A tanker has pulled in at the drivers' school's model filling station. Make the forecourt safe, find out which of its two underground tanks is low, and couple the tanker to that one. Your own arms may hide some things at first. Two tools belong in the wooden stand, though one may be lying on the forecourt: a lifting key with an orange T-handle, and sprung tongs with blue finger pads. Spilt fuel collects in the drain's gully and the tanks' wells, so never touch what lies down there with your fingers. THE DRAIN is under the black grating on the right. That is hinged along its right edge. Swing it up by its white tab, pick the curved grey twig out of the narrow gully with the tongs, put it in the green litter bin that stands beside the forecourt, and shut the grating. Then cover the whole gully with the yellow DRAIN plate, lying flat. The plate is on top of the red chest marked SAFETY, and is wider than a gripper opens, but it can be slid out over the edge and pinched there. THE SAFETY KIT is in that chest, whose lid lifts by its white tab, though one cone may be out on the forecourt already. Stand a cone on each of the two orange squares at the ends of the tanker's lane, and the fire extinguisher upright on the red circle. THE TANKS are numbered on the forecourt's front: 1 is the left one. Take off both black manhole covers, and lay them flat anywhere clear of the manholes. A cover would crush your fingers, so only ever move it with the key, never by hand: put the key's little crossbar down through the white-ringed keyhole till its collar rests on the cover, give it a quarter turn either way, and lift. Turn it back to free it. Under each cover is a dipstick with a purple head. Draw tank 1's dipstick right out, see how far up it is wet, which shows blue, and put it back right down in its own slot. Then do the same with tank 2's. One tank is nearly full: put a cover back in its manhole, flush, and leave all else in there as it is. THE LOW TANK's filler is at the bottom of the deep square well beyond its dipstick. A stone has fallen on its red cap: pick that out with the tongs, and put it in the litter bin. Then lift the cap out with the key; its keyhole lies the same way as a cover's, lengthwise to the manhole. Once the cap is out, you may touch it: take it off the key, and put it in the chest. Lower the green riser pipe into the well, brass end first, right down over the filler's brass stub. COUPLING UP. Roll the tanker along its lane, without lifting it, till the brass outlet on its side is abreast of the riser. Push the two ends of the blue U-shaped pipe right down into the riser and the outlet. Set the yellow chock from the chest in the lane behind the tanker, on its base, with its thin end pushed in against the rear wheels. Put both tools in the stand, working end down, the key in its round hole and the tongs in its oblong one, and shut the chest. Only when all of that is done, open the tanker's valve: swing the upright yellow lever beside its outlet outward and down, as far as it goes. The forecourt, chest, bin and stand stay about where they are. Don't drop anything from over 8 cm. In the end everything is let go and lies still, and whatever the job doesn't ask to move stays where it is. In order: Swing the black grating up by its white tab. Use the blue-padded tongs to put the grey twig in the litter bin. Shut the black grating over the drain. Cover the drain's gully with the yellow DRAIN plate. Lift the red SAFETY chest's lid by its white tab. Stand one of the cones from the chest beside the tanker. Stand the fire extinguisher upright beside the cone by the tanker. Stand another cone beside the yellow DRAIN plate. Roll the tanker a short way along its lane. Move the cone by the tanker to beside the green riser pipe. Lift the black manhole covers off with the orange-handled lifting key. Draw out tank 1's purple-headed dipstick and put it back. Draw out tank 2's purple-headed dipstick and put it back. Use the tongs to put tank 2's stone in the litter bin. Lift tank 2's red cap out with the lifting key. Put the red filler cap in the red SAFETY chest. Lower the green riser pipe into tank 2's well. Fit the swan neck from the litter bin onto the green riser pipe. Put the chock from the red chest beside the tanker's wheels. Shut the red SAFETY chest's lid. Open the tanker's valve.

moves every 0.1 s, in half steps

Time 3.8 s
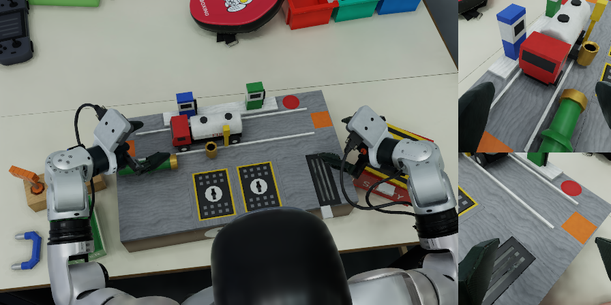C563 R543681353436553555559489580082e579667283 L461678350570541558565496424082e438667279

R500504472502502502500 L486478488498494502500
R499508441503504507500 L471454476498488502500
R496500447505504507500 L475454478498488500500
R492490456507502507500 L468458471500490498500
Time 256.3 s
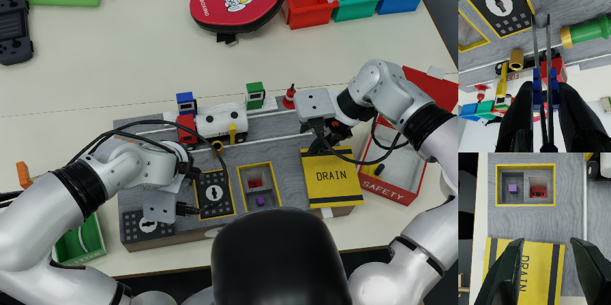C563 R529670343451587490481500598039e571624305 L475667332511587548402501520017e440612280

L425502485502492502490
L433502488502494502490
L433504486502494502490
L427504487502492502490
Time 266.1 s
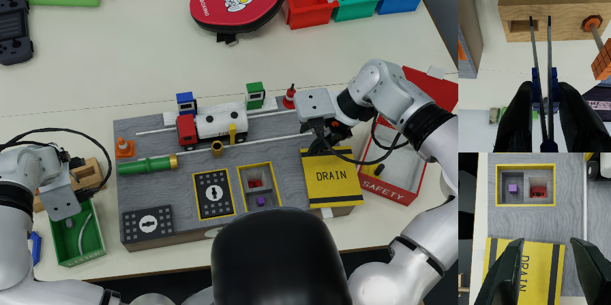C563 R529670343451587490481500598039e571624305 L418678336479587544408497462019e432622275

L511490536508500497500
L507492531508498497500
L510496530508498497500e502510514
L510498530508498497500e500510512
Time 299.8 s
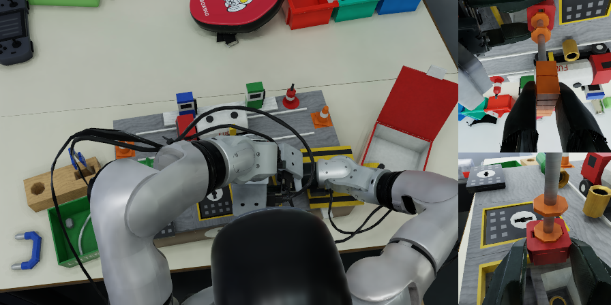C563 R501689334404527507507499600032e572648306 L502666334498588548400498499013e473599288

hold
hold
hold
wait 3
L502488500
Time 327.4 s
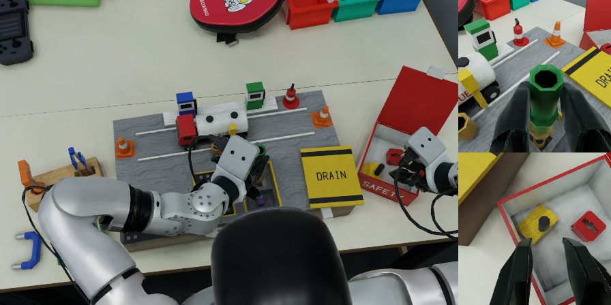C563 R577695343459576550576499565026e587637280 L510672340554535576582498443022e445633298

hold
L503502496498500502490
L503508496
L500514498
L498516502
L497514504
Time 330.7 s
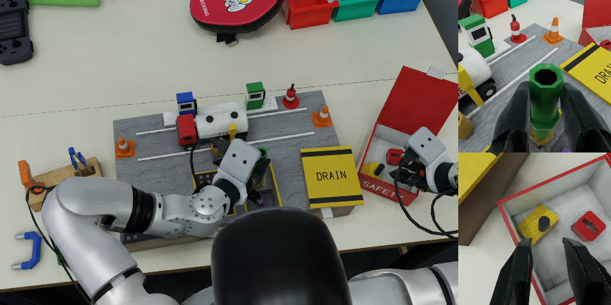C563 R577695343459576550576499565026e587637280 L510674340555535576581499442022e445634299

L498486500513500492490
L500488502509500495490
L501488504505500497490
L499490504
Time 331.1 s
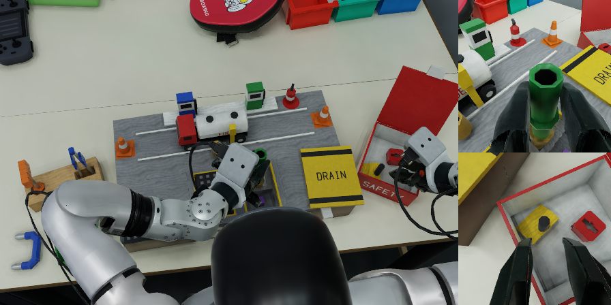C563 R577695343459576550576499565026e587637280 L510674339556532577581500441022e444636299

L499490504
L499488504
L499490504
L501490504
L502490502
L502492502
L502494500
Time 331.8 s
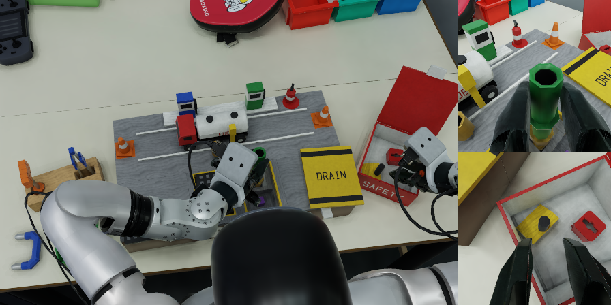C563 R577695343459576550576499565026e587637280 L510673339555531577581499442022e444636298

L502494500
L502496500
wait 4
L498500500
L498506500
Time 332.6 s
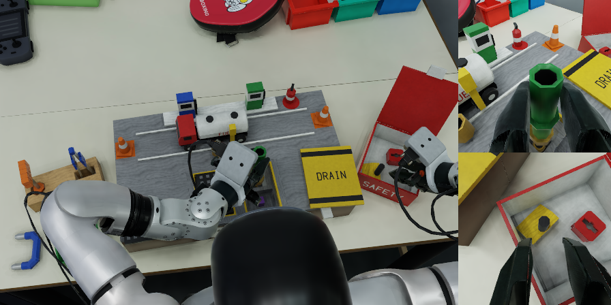C563 R577695343459576550576499565026e587637280 L510673340556530577581499442022e444636298

L500510500
L500516500
L498520502
L498516502
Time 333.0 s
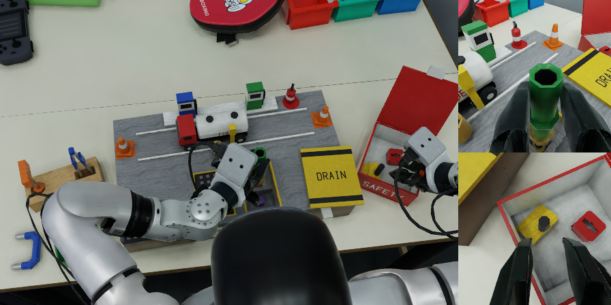C563 R577695343459576550576499565026e587637280 L510674340556529577581499442022e444637299

L498510500
L498508500
L498508500
L498508500
L498508500
L498506498
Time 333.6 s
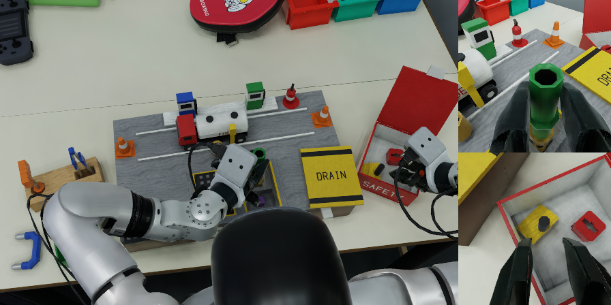C563 R577695343459576550576499565026e587637280 L510675340556530578581499442022e444638299

hold
hold
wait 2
L500510500
L502520500
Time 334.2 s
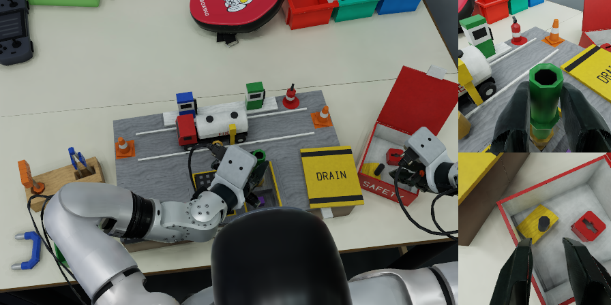C563 R577695343459576550576499565026e587637280 L510676340556530577581499442022e444638299

L500528502
L500528502
L500528502
L500526502
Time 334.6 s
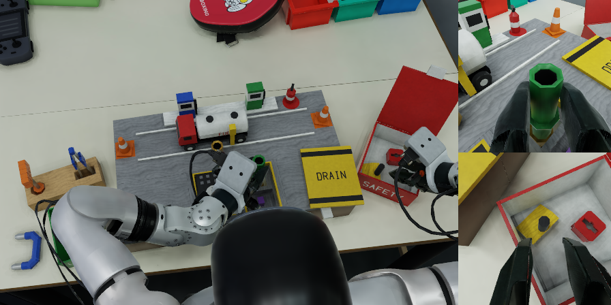C563 R577695343459576550576499565026e587637280 L510681339556530577581499442022e445643300

L500524502
L500522502
L499512504
L500512502
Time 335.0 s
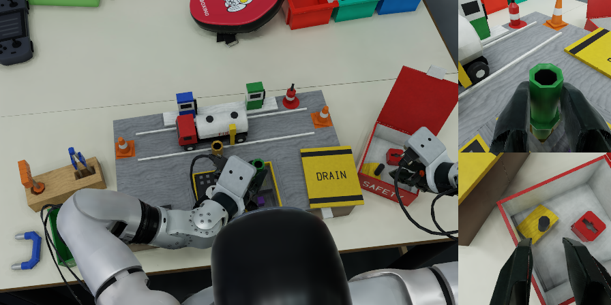C563 R577695343459576550576499565026e587637280 L510685340556530577581499442022e446645300

L500514502
L500514500
L500514502
L500514500
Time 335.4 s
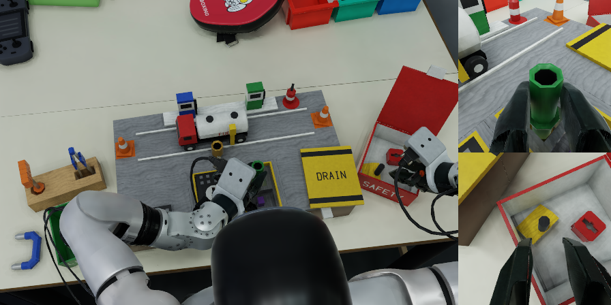C563 R577695343459576550576499565026e587637280 L510687340556530578581499442022e446647300

L500514500
L500508500
hold
hold
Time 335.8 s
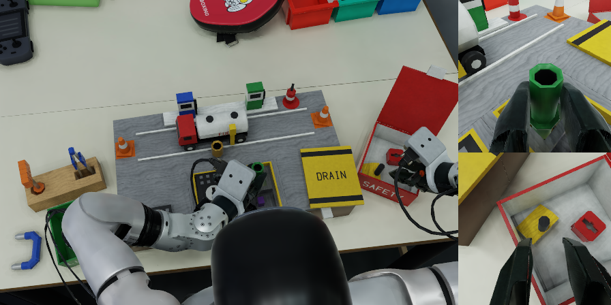C563 R577695343459576550576499565026e587637280 L510689340556530578581499442022e447649300

hold
hold
L500500500500500500514
L500500500500500500510
L500500500500500500506
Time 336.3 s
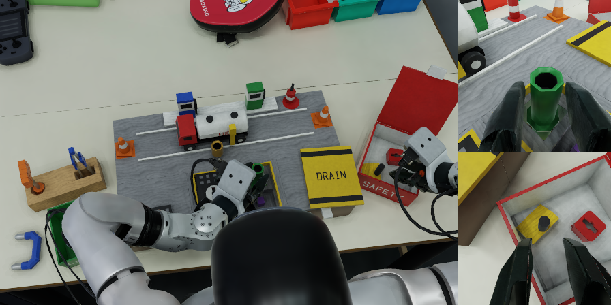C563 R577695343459576550576499565026e587637280 L510688340556529578581499442031e447648300

hold
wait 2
L483494477
L468486455
L451480450498488500500
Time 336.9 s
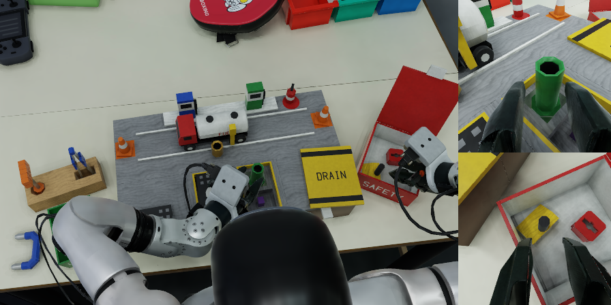C563 R577695343459576550576499565026e587637280 L506687336554530579582500443031e443647297

L441478461496474499500
L432480482496464499500
L428484495494462501500
L426490509494460501500
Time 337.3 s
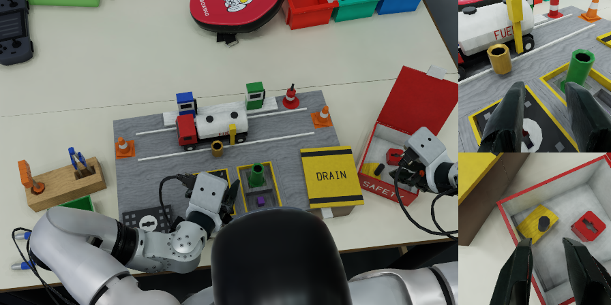C563 R577695343459576550576499565026e587637280 L493683334537531588592500461031e438645293

L429492516494460501500
L434496521492460499500
L438494523494458499500
L444494522492458499468
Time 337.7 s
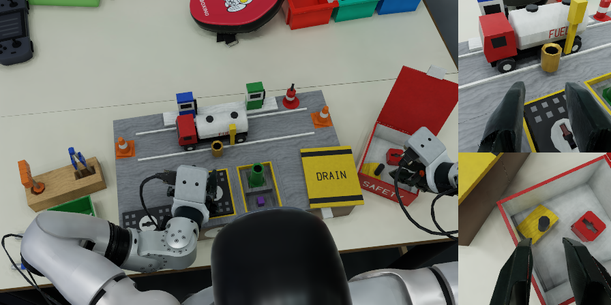C563 R577695343459576550576499565026e587637280 L482682338515534593599500484024e437643291

L448494521492458499468
L452496521492458499483
L457498520490458499500
L458498522488478500500
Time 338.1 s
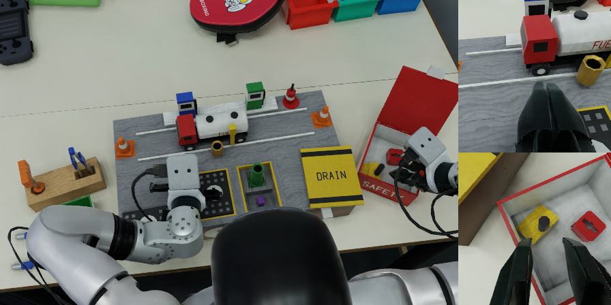C563 R577695343459576550576499565026e587637280 L475682342494538592600499507000e437642292

L461498520484498500500
L463500521486520500500
L471508518486532500500
L473510518490538502500
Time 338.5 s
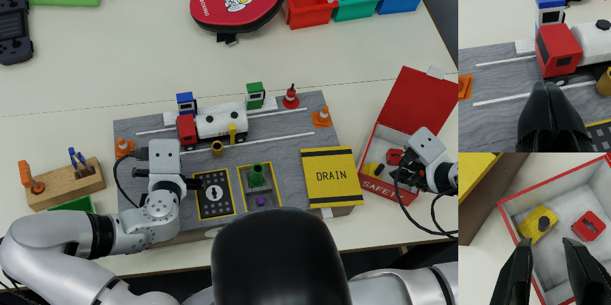C563 R577695343459576550576499565026e587637280 L469680345502543590600499498000e433636286

L477510519490540502500
L475508521492538503500
L474508523492536503500e490496474
L482506515494524501500e492504485
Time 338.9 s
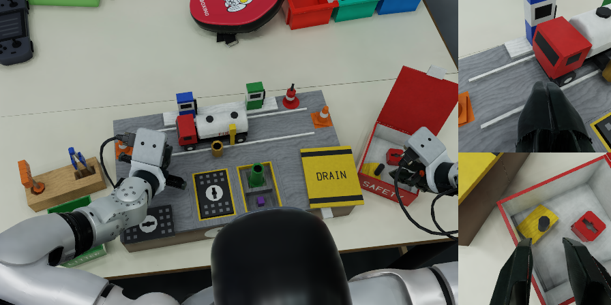C563 R577695343459576550576499565026e587637280 L466682349525548584596499472000e431633281

L483498520498520502500
L491494523502522502500
L484498524500522502500
L489494519502514500500
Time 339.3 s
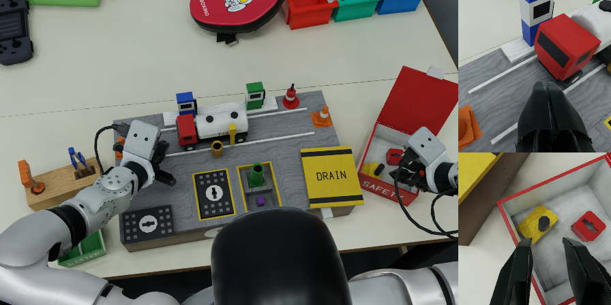C563 R577695343459576550576499565026e587637280 L465683351536550579591499459000e431633281

L493496517500512502500
L499496518502516500500
L501498520500518502500
L497496520502516500500
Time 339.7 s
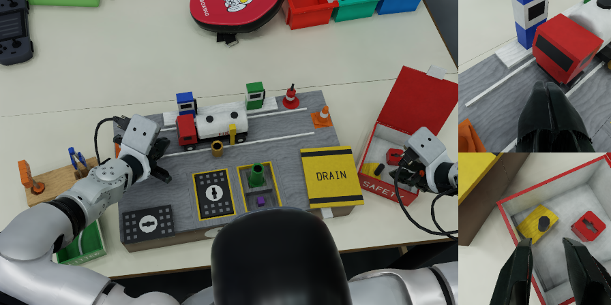C563 R577695343459576550576499565026e587637280 L465684353544551574586499450000e432634283

L498496516502510500500
L494492511
L495492507
L495492507
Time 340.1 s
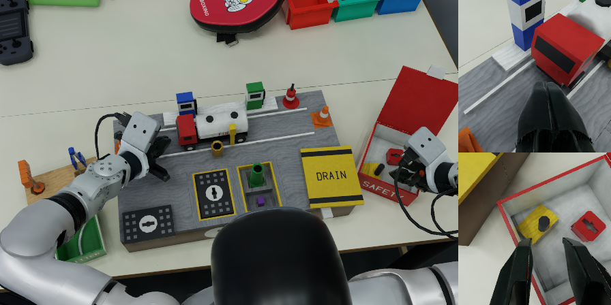C563 R577695343459576550576499565026e587637280 L466684354547551572584499446000e432634284

L495492507
L495492507
L497494504
L497496504
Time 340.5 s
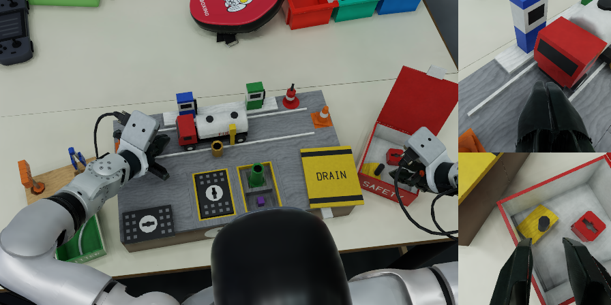C563 R577695343459576550576499565026e587637280 L465684354546550573585500447000e432634284

L498496502
hold
hold
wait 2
L507504507
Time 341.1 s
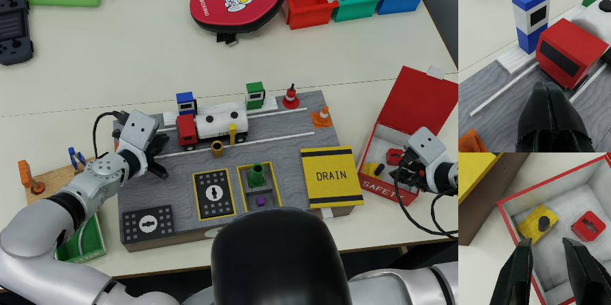C563 R577695343459576550576499565026e587637280 L465684355546550573585500447000e432634284

L514508516
L520510517
L518508515
L527504512
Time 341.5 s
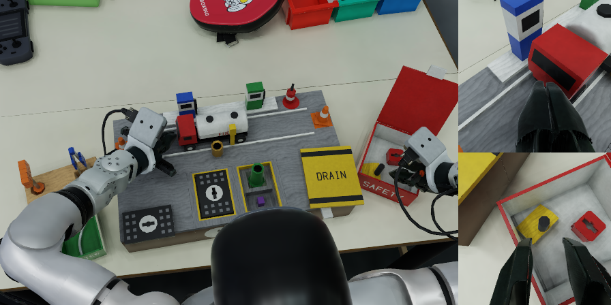C563 R577695343459576550576499565026e587637280 L469685357547550573584500446000e434635287

L539502510
L547502509
L549500507
L547498507
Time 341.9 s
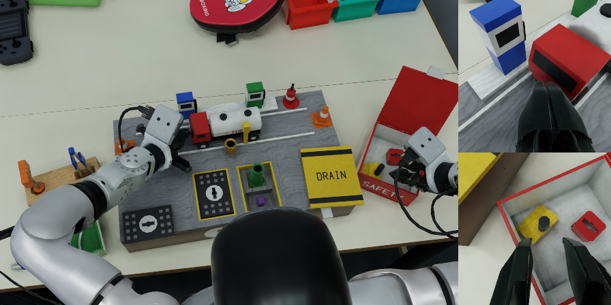C563 R577695343459576550576499565026e587637280 L476685359546550573585500447000e436636290

L540498506
L531498507e507514509
L519498505e501514504
L518496505
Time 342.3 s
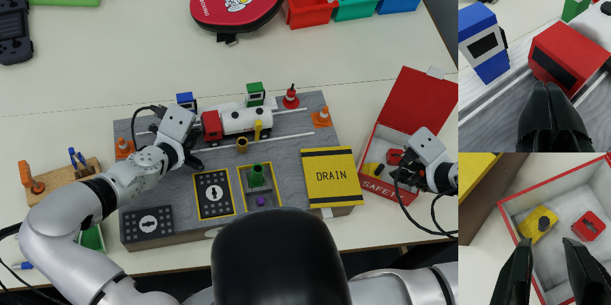C563 R577695343459576550576499565026e587637280 L481685359546550573585498448000e437638292

L518494505
L522498503
L520500503
L522498503
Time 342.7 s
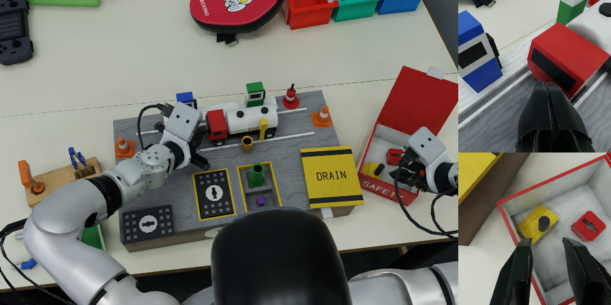C563 R577695343459576550576499565026e587637280 L484685360546550573585499447000e438638293

L518498503
L510496503
L506496503
L504496503e498508498
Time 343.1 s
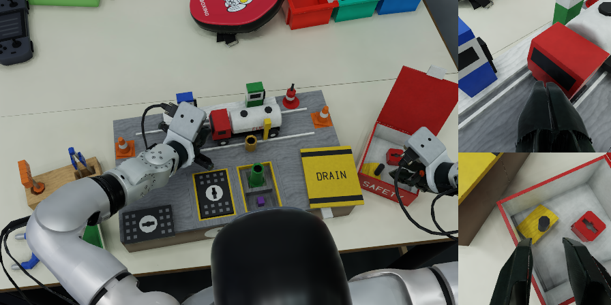C563 R577695343459576550576499565026e587637280 L485685360546550573585499447000e439639294

L504498501e498508498
L502496502
hold
hold
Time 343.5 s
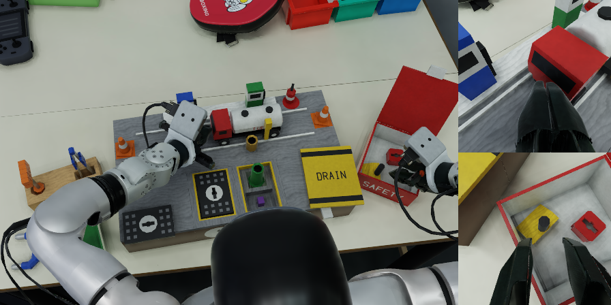C563 R577695343459576550576499565026e587637280 L485685360546550573585499447000e439639294

hold
hold
hold
hold
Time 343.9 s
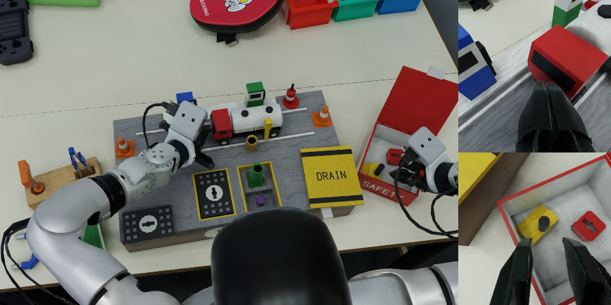C563 R577695343459576550576499565026e587637280 L485685360546550573585500447000e439639294

hold
L485496490
L471490479
L455490461495504505500
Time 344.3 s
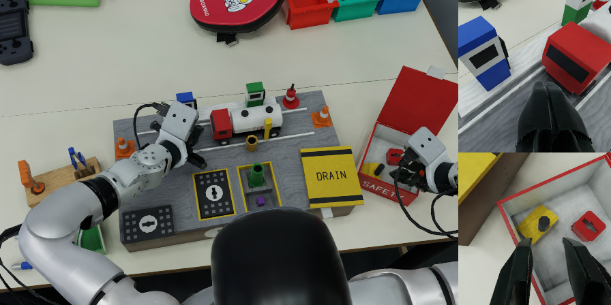C563 R577695343459576550576499565026e587637280 L480683359544550575586501449000e436638291

L451496450490510511500
L447500446488514512500
L448508444488514512500
L444512443488514514500
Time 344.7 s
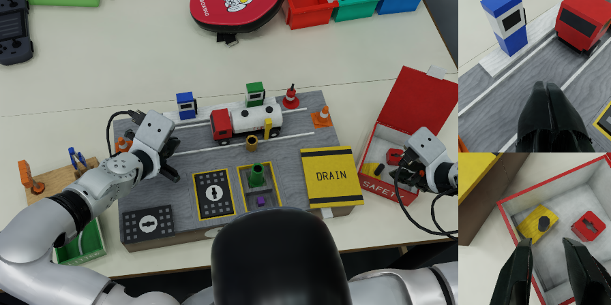C563 R577695343459576550576499565026e587637280 L469682351544557570583504444000e431633282

L444514443488514514500
L441516445488512514527
L439516445488512514527
L439518445488512514519
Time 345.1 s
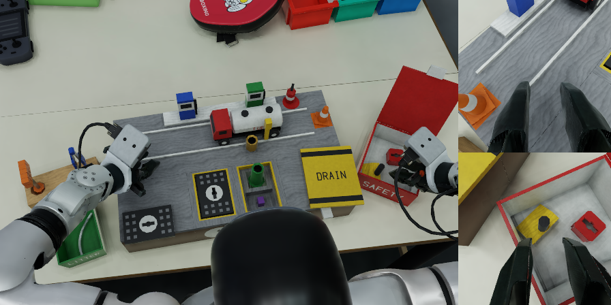C563 R577695343459576550576499565026e587637280 L458684342543564563578508438025e429631273

L439518445488514514500
L439520445488514514500
L437516450490512515500
L439516450490512515500
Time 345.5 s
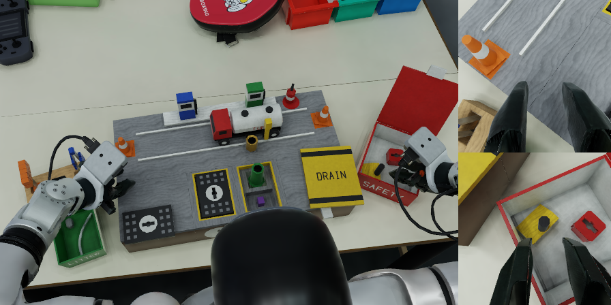C563 R577695343459576550576499565026e587637280 L448686334542570557574510433026e428630267

L435520448487512516500
L444520453488510512500
L444520453488510514500
L441522451485512516500
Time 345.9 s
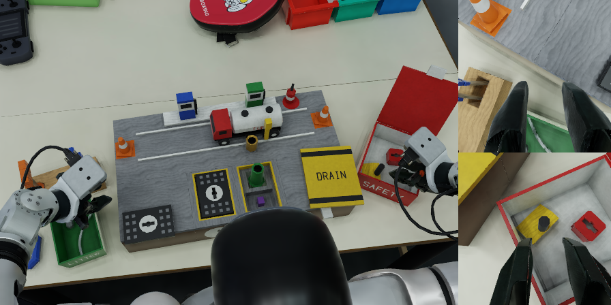C563 R577695343459576550576499565026e587637280 L438687326539577550568513428026e428630263

L455518461488508512500
L455518461488508514500
L452518458485510516500
L442522453483514520500
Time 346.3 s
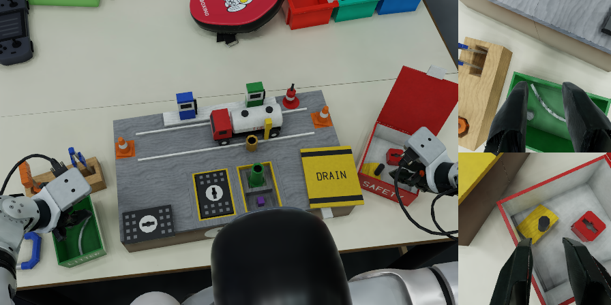C563 R577695343459576550576499565026e587637280 L428690319534584542560515422026e428630261

L442524453483514520500
L448522456483514520500
L452522458483514520500
L457520461483514520500
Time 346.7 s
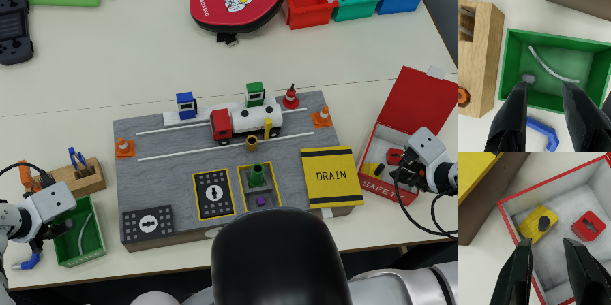C563 R577695343459576550576499565026e587637280 L419692313526591532551515416026e427630261

L459520462483514520500
L463520464483514520500
L465520466483514522500
L467520467483514522500
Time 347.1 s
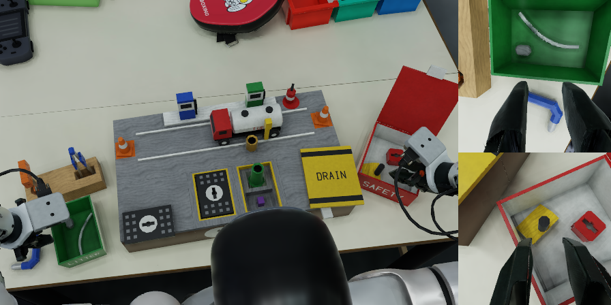C563 R577695343459576550576499565026e587637280 L413695308516596523541515410026e427630262

L468520467481514521500
L472518472481514519500
L472518472481514519500
L472518472483514520500
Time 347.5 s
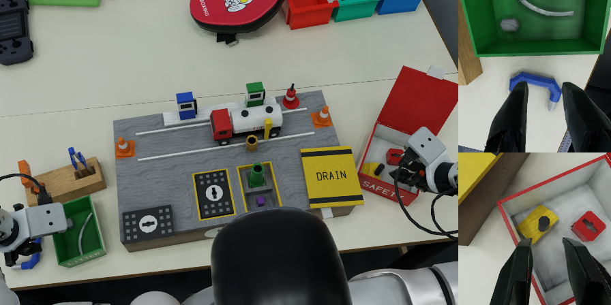C563 R577695343459576550576499565026e587637280 L408697305505599513531511406026e427631263

L470518471483514522500
L472520474483514522500
L472520474483514522500
L481516479488508514500
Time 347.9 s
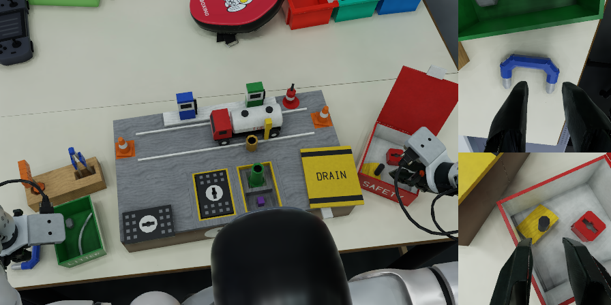C563 R577695343459576550576499565026e587637280 L403699302493600506521507403026e427631264

L485518480488506512500
L487518482488506510500
L485520480488508512500
L488516482491506509500
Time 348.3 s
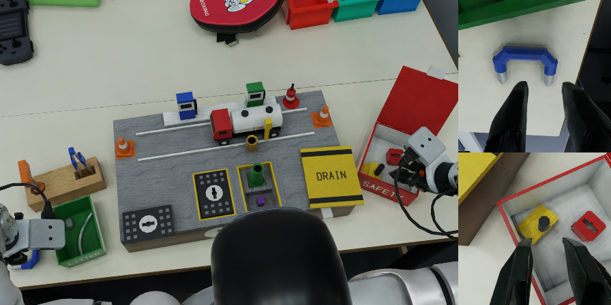C563 R577695343459576550576499565026e587637280 L401701300487599502516505401026e427631265

L490516482491504509500
L492518483489504508500
L490522482486506510500
L490522482489506508500
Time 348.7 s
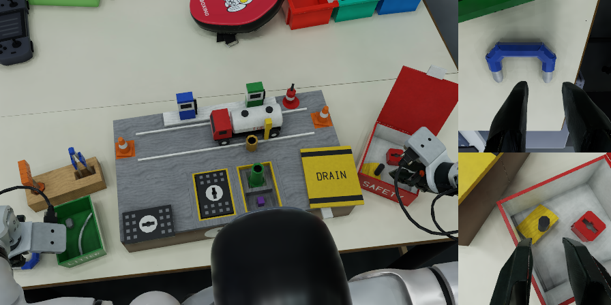C563 R577695343459576550576499565026e587637280 L399702300481598499512502401026e427632266

L492516483491504505500
L496510485493500503500
L498508488
L500508488
